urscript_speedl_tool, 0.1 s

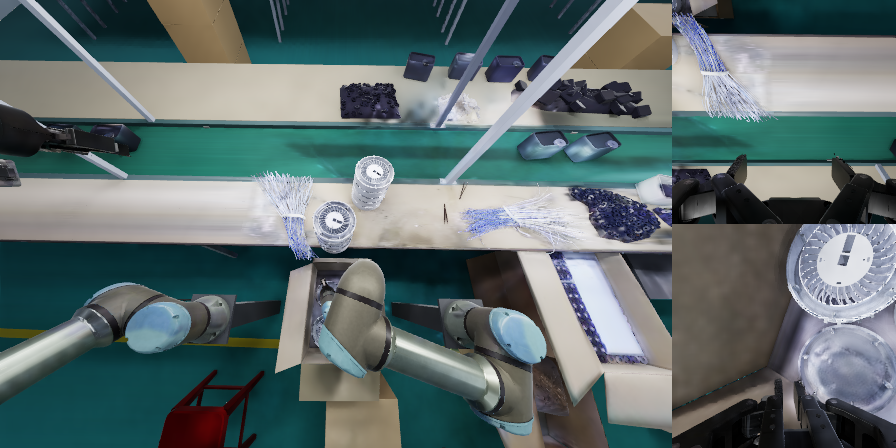R -57 1089 54, -14 91 39, 32 41 -85, 14. L -510 335 303, 1 88 48, -100 0 2, 88. Camera 869, 0 93 36, 100 0 0

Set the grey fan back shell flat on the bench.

speedl(in_tool([-0.019, 0.075, 0.196, 0.04, -0.09, -0.23]), a=5) # right
rq_move(215) # right
speedl(in_tool([0.000, 0.000, 0.000, 0.00, 0.00, 0.00]), a=5) # left
rq_move(0) # left
